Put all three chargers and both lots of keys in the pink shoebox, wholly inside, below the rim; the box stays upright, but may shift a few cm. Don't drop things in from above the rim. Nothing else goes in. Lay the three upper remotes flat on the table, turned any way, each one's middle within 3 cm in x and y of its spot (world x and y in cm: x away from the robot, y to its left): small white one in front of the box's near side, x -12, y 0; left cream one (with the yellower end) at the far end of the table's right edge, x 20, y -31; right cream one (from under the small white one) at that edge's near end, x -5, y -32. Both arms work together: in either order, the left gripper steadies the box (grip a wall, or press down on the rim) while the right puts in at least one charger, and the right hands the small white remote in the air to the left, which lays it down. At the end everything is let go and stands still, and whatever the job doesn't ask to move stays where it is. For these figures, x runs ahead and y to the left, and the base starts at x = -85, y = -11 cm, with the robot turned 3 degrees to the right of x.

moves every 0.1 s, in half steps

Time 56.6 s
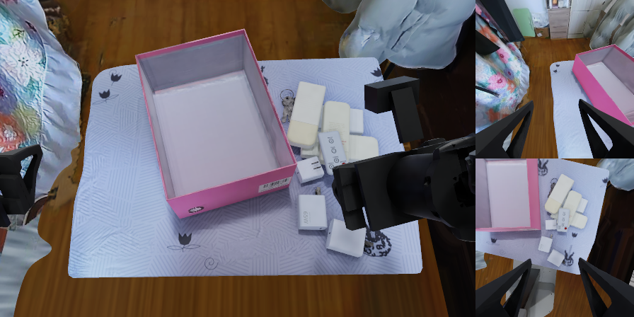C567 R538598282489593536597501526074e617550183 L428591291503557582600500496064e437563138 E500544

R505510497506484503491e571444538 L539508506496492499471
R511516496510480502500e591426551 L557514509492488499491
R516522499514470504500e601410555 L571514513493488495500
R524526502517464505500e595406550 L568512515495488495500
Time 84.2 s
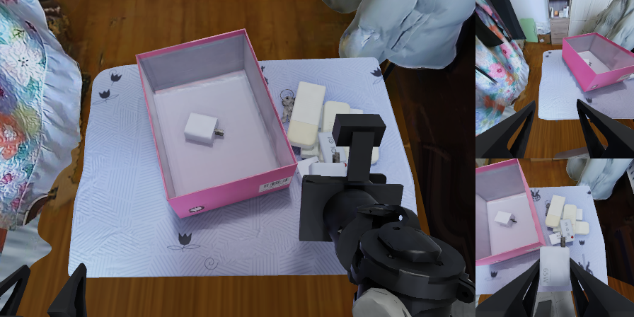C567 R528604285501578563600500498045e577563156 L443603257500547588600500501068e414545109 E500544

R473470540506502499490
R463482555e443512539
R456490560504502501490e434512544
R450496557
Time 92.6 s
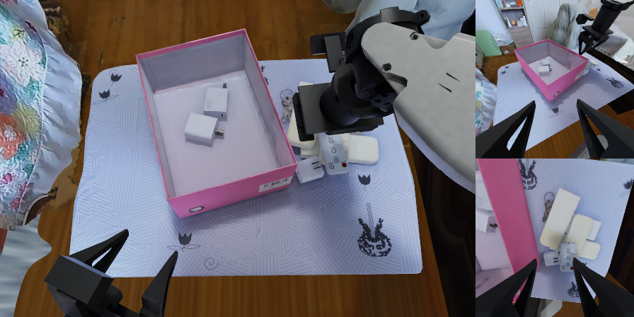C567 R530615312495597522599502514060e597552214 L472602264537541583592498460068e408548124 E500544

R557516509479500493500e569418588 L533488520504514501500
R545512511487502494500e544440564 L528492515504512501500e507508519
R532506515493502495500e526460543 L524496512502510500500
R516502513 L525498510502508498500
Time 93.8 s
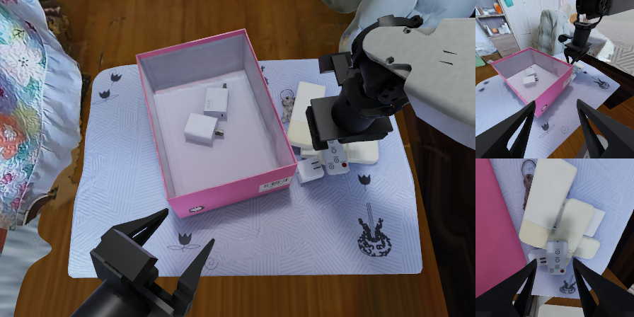C567 R538624310498600507599501515060e610534233 L484600269551537577583500445068e409551133 E500544

R506488513
R505492509
R502496502
R500496502 L502496500
hold
hold
R500496502
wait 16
R500502502
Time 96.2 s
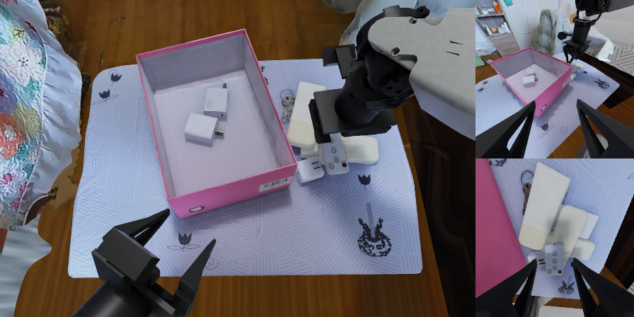C567 R539623312498600508599500514060e610533234 L484601269551538577583499445068e409551133 E500544

R502508502500498498500
R502508502e502476525
R496508499e505470531
R497500508
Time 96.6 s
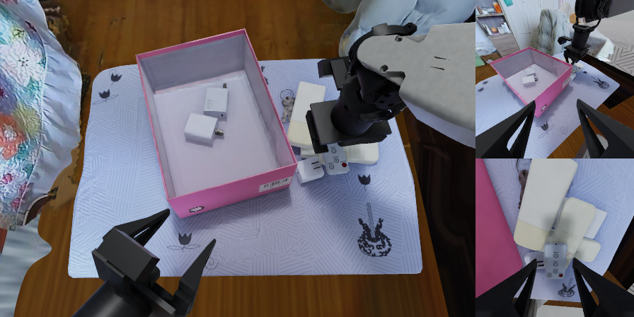C567 R538627310500600507599499516060e610531237 L484601269551538577583499445068e409551133 E500544

R501496516
R503502509e502476523
R500510500e502472525
R499502504
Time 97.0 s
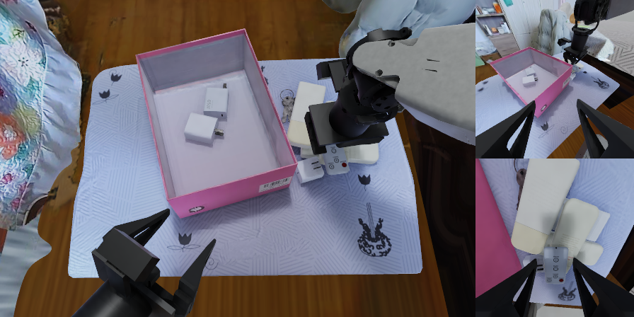C567 R539629311500600507599499516060e610528240 L484601269551538577583499445068e409551133 E500544

R502496514
R499502506
R500508500e499480520
R498510498e498476524
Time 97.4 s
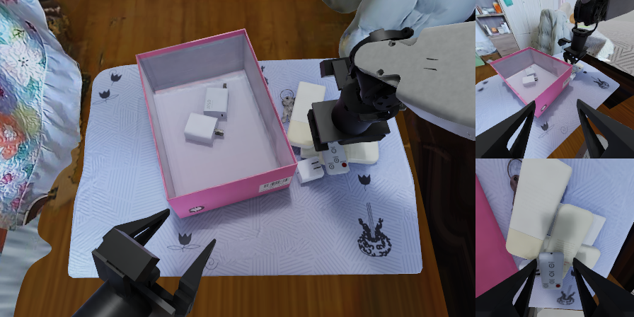C567 R540630313500600509599499514060e610527242 L484601269551538577583499445068e409551133 E500544

R500500500
R500500500500500500500
R504498499
R502494500
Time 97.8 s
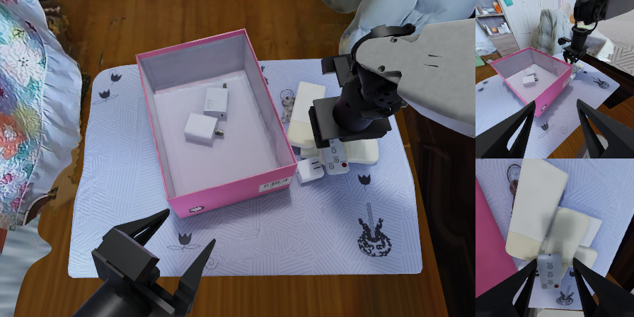C567 R540630313500600509599499514060e610527241 L484601269551538577583499445068e409551133 E500544

R498494498
R498492498
R498494498500500500460
R496494497500500500460e504486511
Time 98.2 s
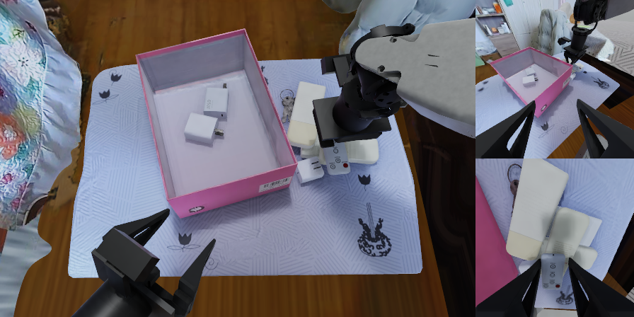C567 R540630313501600509599498514042e610527241 L484601269551538577583499445068e409551133 E500544

R498496498500500500460e504486511
R499492504500500502462
R500494500500500502462
R500496498500500500462
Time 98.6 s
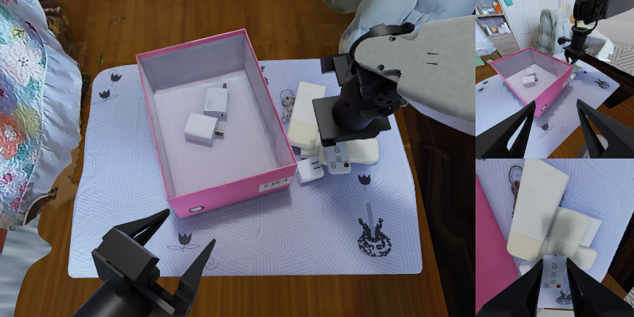C567 R540629313501600509599498514039e610526243 L484601269551538577583499445068e409551133 E500544

R500488498
R498478498
R498464498
R500452502e523462518
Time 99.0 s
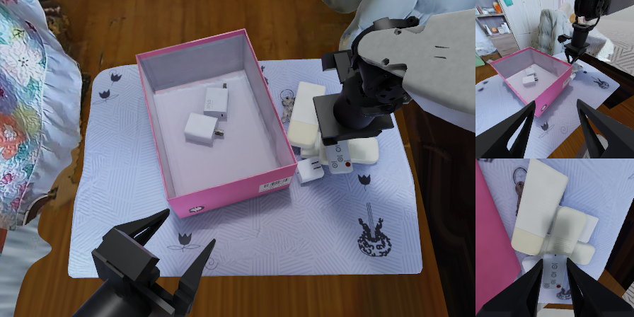C567 R540627313501600509599498514039e612525242 L484601269551538577583499445068e409551133 E500544

R500464502e517466519
R502476512
R501490506
hold
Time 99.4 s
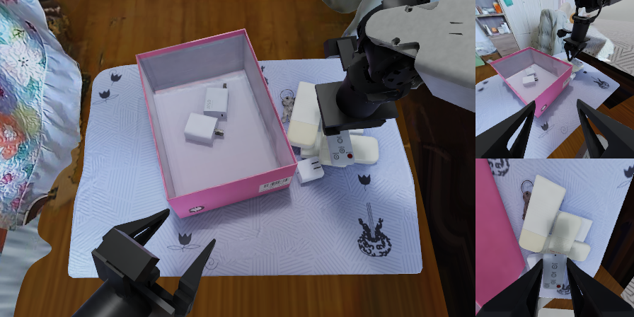C567 R539621314500600510599499514039e613521245 L484601269551538577583499445068e409551133 E500544

R503500496
hold
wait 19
R498492500500502502490 L506496503502500502500
R496488499499506504490 L511496506503500505500
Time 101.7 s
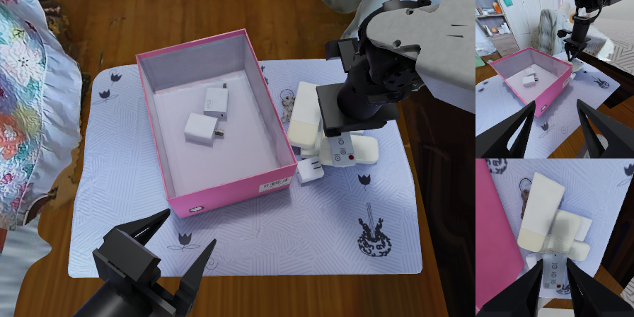C567 R540622313500600509599499513039e614520245 L485601269551538577583501444068e410552133 E500544

R496482497500512510490 L526494514507500507500
R494474497502516514490e523480496 L535494520510498512500
R496466497503522517490e530478491 L543490525510498514500
R496456501503526519490 L546488528510498512500
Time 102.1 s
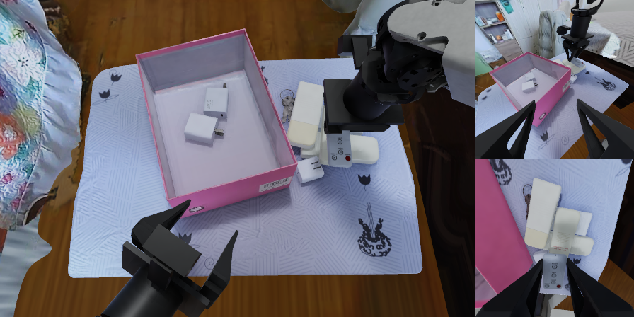C567 R539617313491599511600509500039e618519243 L492600272547537580583512446068e414554136 E500544

R490456500505528521490 L544488529512498512500
R489464492503526521490 L542492529512498514500
R482472483501526520490 L543492525510500514500
R479474480503526521490 L542492527510498514500
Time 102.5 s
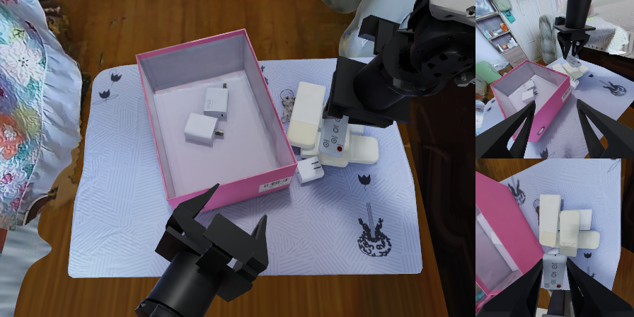C567 R536610313481597517596522483038e623517239 L499600277544536583582523447068e420558141 E500544

R473476479503526521490e517518460 L542490529512498514500
R471476479503526521490e511526457 L544490527510498514500
R469482477501526520490 L541490525510498514500
R473490469499522518490 L537490524510498512500
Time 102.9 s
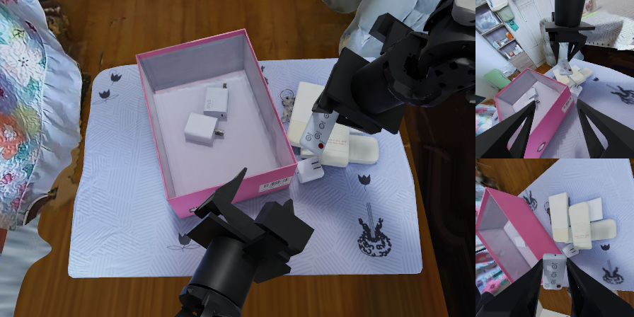C567 R530605310470592525586537465038e626521232 L509599282538533586579537451068e427560147 E500544

R479494478500516512490 L527492519507500507500
R485490490501510508490e499522469 L520494515505500507500
R488484498501508508490e495526471 L516494513505498507500
R489490492501508508490 L515498510503498507500
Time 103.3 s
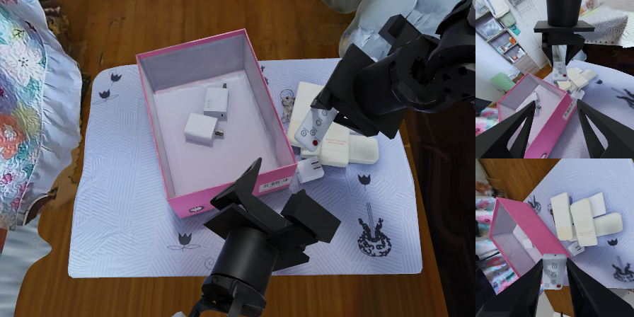C567 R529602311467590530580543458038e627525227 L512598285536532588577542453068e430562150 E500544

R485504477497506506490 L517496507503500505500
R485502481497504506490 L515494508
R485492494501506506490e489522478 L513494510503500505500
R486486498501506506490e488526474 L513496510503500505500
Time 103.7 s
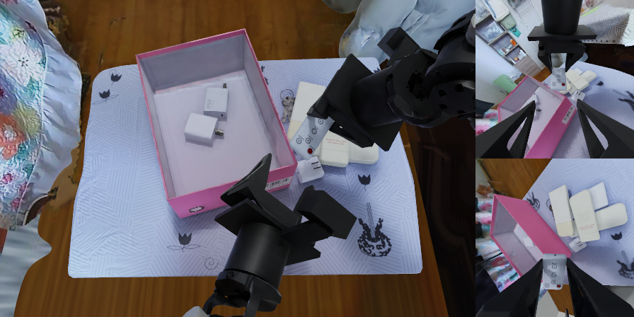C567 R528602309466588531577546455038e627527224 L515598286535531588576546454068e432562152 E500544

R485496490 L511496506504500503500
R489508482 L504496503
R493502491
R494494499
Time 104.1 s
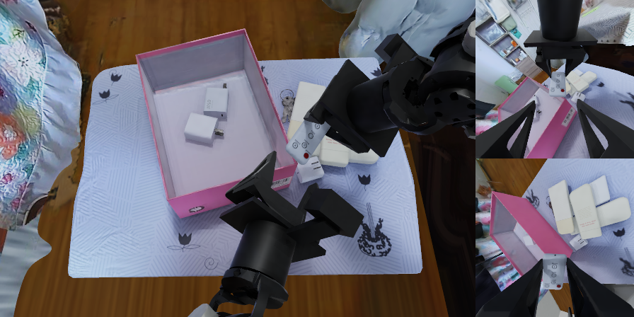C567 R527604307465589530576545454038e626529222 L516598287535531589576547454068e433563153 E500544

R496492501
R496494501
R496494501
R496494501
R496494501
R496494501
R496494501
R498494502
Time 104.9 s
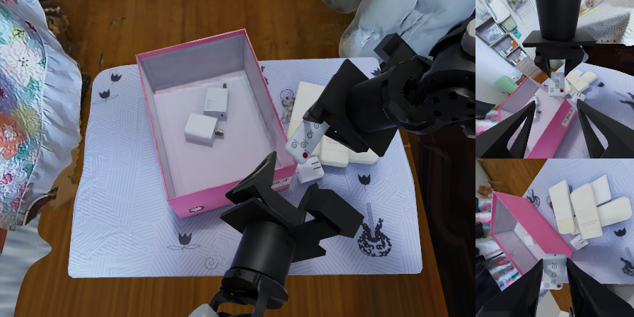C567 R526603307465589530576546454038e625529222 L516598287535530589576547454068e433563153 E500544

R500494502
R500496500
hold
L500496502
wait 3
L500496500
hold
L500496500
hold
L500496500
hold
L500496500
L505498509
L507500517498500502500
L513504532
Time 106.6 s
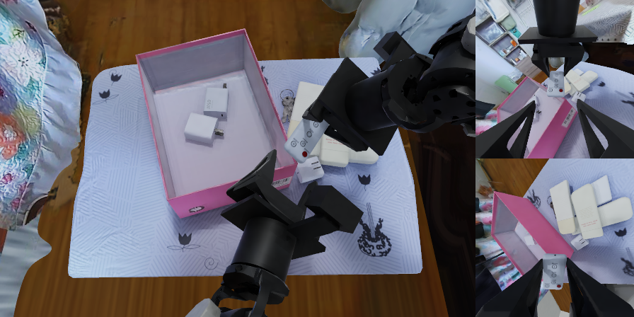C567 R526603307465589530576546454038e625529222 L517599289534531589575547454068e434563154 E500544

R500496502 L516502539
R500496500 L516502537
L511498522
L509502518
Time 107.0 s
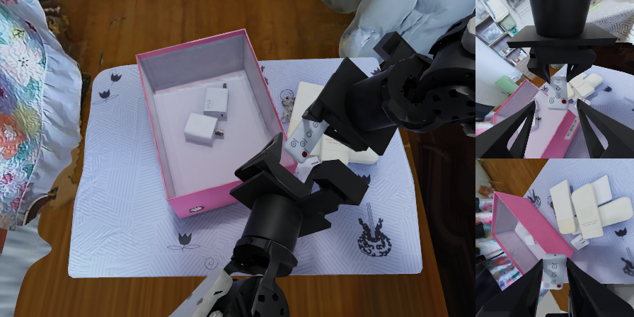C567 R526603307465589530576546454038e625529222 L519600294534531589575547454068e437564159 E500544

L508504515
L507504517498498500500
L509498518
L507498517
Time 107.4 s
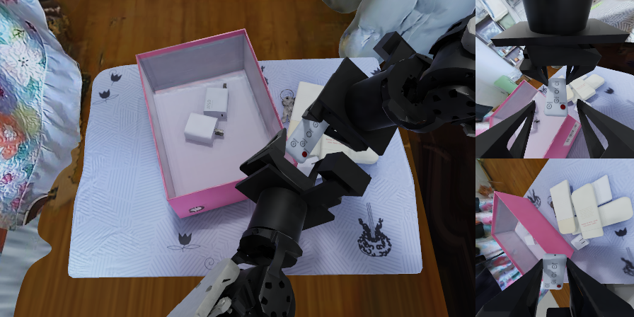C567 R526603307465589530576546454038e625529222 L520601297534532589576547454068e439564161 E500544

L504498513
L502500511
L504500511
L503498509500500498460
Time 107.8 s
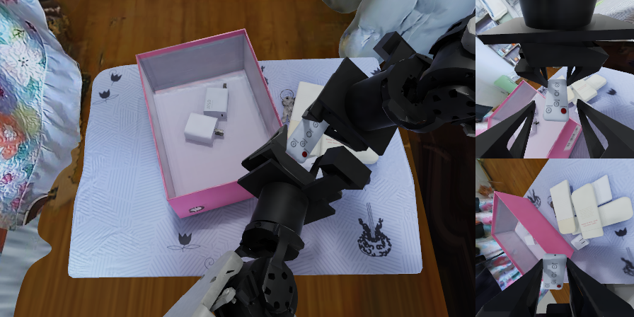C567 R526603307465589530576546454038e625529222 L521602299534532589576547455061e441564163 E500544

L501494506500500498460
L500496502498500500460
L500498502498500500462
L499498504500500500462
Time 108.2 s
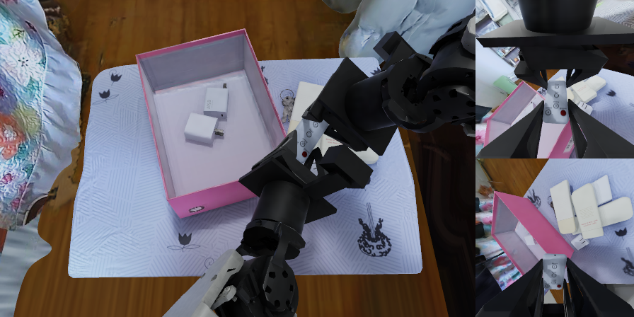C567 R526603307465589530576546454038e625529222 L521602299534531589576547454038e441564163 E500544

L500496502500500500462
L498496502
L497496504
L497498504
L500496502
L500496502
L497496504
L497496504
L497496504
L500496502
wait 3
R500496502502500500522
R500496500500500500522
R500496500500500500520
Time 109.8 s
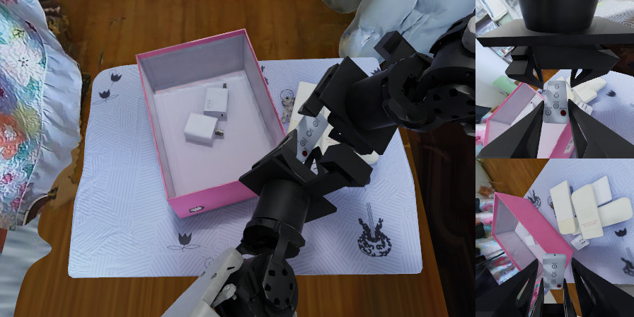C567 R526603307465589531576546454057e625530222 L522602299534531588576547454038e441564164 E500544

R498496502e492514485
R500492500e493516481 L497498493498502500490
R498494489 L494498487
R500498486 L484500473497504495490
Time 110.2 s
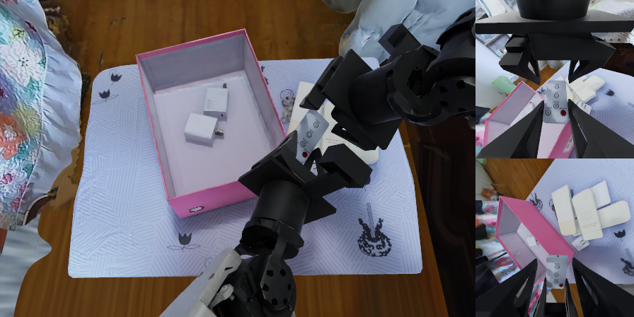C567 R527601308465588532575547454058e625531220 L522602299535532588575546453038e440564164 E500544

R506494499501498496500 L478498462495506493490
R508496511504498490516 L466504446491508492490
R509496522506498489516e485508504 L461506439491510492490
R507504534506496487509e476512510 L456504436491510491490
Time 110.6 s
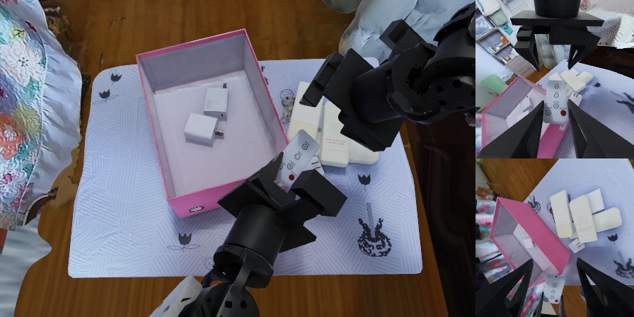C567 R529601310470590533579542456073e624532221 L516602289543534584575538446038e431562156 E500544

R502516535506496485500 L453506438491510491490
R501522535505496483500 L453506440491510491490
R500516538506496485500 L453506440491512492490
R501512545508496485500 L453508442491510492490
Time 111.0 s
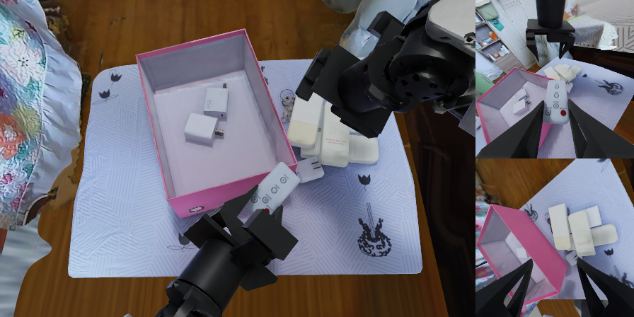C567 R530606315479591535585535460074e619534224 L508603279551536578573530439038e421559148 E500544

R503514543507494483500 L452512446491510491490
R503516543507494483500 L453522454491510491490
R501516543507496483500 L452528460491510492490
R502516541507496483500e475486541 L450538472491510492490
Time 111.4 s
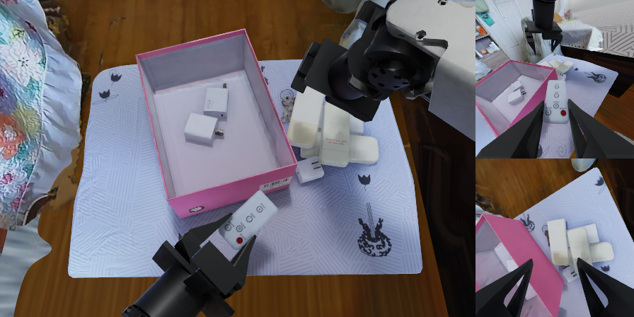C567 R531610324489591539590526464074e613535229 L500606270559536572571520432038e411555143 E500544

R502514541506496485500e475482543 L449546480491510491490
R504506549508496485500 L448552484489510492490
R505504556511496484500 L450552486491510492490
R503512547509496483500 L449548490493510491490
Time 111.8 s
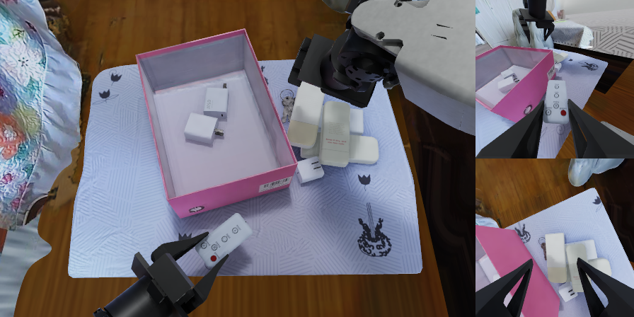C567 R533614333500590544594515468074e607533237 L490617265568536563565509425038e406552144 E500544

R498518538505496485500 L448546494491510491490
R498518536505496485500e466490533 L452546494493508493490
R501514535506496485500e471488532 L460542498495506495490
R501498535506498491500 L474530498496504497490
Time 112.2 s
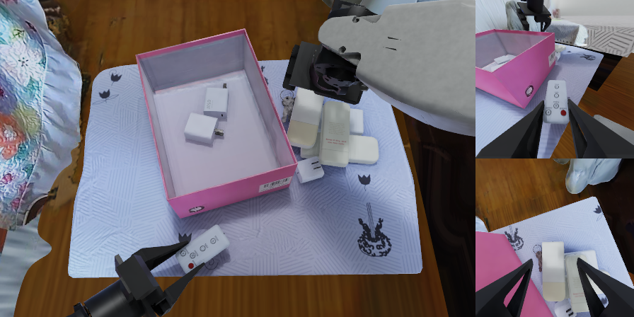C567 R534620337509588546596505472074e601533242 L481627264573536558561502421038e404552146 E500544

R501494531505498493500 L484524497498502498490e511504506
R500498522505498493500 L488522496498502498490
R499502516503498494500 L496520497498502498490
R496504510 L496518497
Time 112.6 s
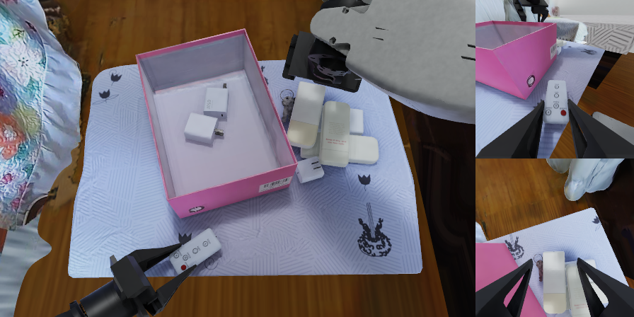C567 R534619342512587548596502472074e598532244 L478632264575536556560500420038e405553148 E500544

R497502506 L498506500
R501500506502498498500e498484514 L502502502
R501498508e497482516 L502506500
R502494512503500496500 L502510498
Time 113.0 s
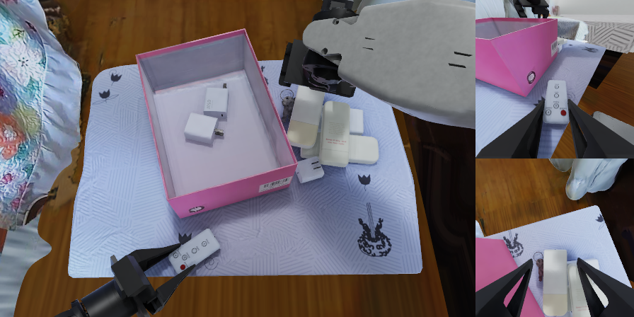C567 R533621341512587548597501475074e598531245 L478634264574536556560500420038e406553148 E500544

R501490516 L502510498500502498490
R500494510 L504508499
R499494504 L504504501
R498496502 L504498501500500498514
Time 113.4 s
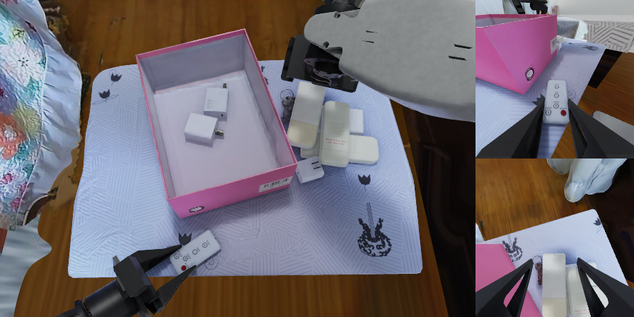C567 R534621343513586549596500474074e597531246 L478636264575535556560500420038e407554149 E500544

Re502484511 L502496498500500498514
Re502484511 L502496498500500500513
R501492506 L502496498
R501490508 L503496496
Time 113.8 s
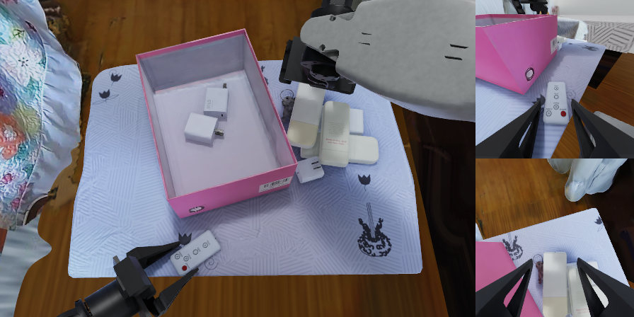C567 R533621342514586549597499474074e597530247 L478636264575535556560499420050e408554150 E500544

R499494504 L501498496
R500496502 L501498496
R500496502
R500496502
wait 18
R500506498 L498490500
R500514498496500501500 L496482497
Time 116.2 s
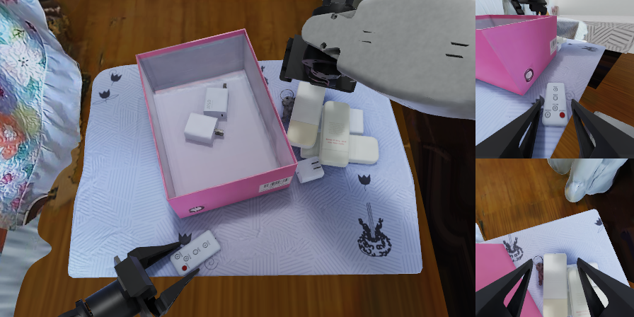C567 R534621343514586549596500474074e597530247 L479635264575535556560499420050e407554149 E500544

R501532496494500501500 L492466497
R497544491492498501500 L487456494
R492544489492498501500 L483446495
R493538491 L483444495
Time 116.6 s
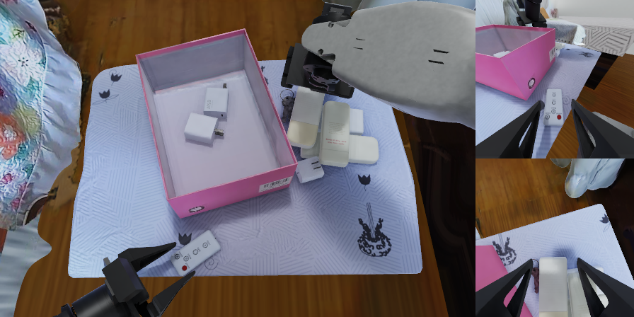C567 R535628344513588546596500474074e593531248 L478627262575535555559499420050e402551146 E500544

R495526493 L486446496
R497514493 L491448494
R497506493498500500460 L492460497
R499502496498500500460 L492472499
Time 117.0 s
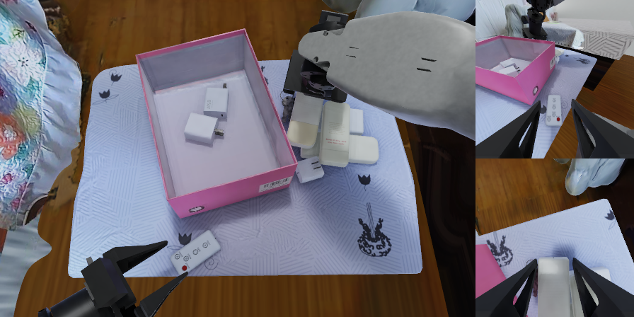C567 R534631344513588545596500474056e591532248 L477618261576535555559500419050e398548143 E500544

R499500496500500500460e503486509 L494486501
R499500496500500500460e504486511 L494494501
R497500495498498502460 L496496501
R499498496498500500460 L496496501
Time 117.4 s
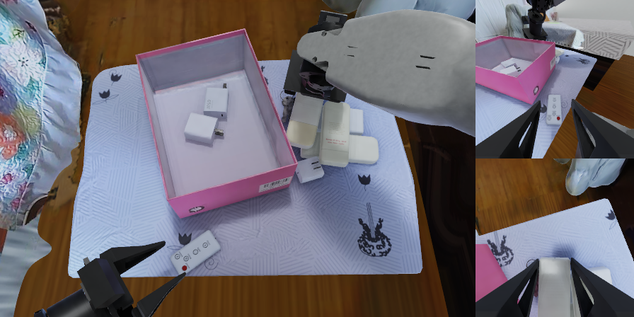C567 R534631343513588546596500474052e592531249 L476618261575535555559499420050e397547143 E500544

R497486495 L498496502
R497476493 L498494502
R496470497 L500496502
R502478502 L500496502
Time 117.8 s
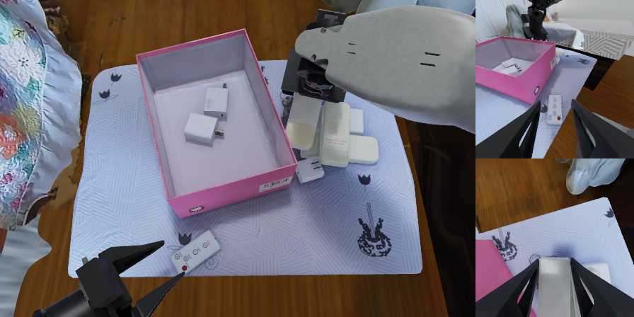C567 R533629342513589545597499474052e593530249 L476617261575535556560499420050e397547143 E500544

R506480503
R502480500e515480510
R498478500e514478512
R499472506
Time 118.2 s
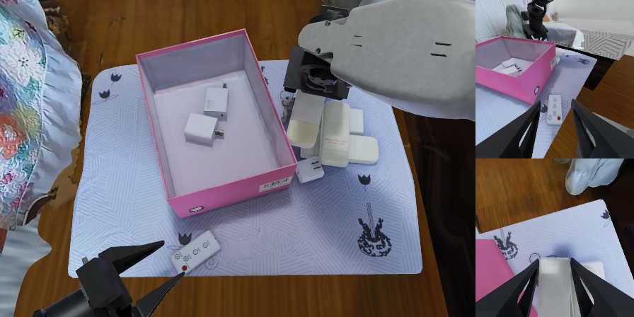C567 R533626342513589544597499474052e595528250 L476617261575535556560499420050e397547143 E500544

R499474504
R500480502
R502488500
R502492500
